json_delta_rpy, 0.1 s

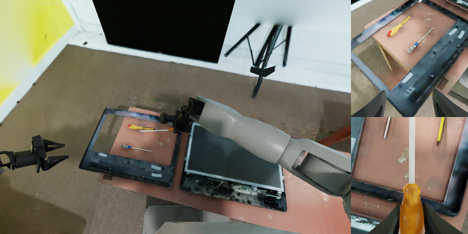R 506 65 132, -4 39 -92, 100 5 -2, 27. L 370 514 220, 40 -68 -62, -86 -51 1, 54. Base. Camera 162 62 898, 47 0 -88, 0 -100 0

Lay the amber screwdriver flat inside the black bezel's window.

{"right": {"position": {"x": -1.6, "y": 28.2, "z": -2.2}, "rotation": {"roll": -0.1, "pitch": 0.0, "yaw": -1.3}, "grip": 0.00}}
